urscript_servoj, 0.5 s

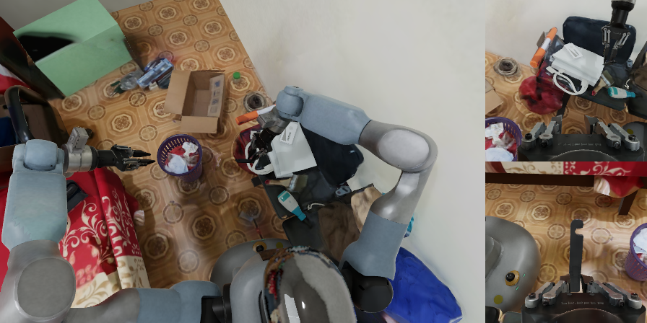R joints -114 -69 72 81 76 -1 -65, 456 3 299, -27 46 -84, 92 38 -9, 17. L joints 74 49 -17 -79 -101 5 78, 463 345 442, 18 -67 -72, -86 -47 21, 33. Camera 116 87 1230, 34 -5 -94, -16 -99 0
servoj([-1.9918, -1.1990, 1.2621, 1.4083, 1.3192, -0.0237, -1.1414]) # right
rq_move(213) # right
servoj([1.2978, 0.8591, -0.2993, -1.3848, -1.7714, 0.0796, 1.3687]) # left
rq_move(173) # left

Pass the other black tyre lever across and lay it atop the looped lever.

servoj([-2.0168, -1.2082, 1.3404, 1.3690, 1.4717, -0.0851, -1.1690]) # right
rq_move(228) # right
servoj([1.2342, 0.7457, -0.3499, -1.4729, -1.8194, 0.0731, 1.3544]) # left
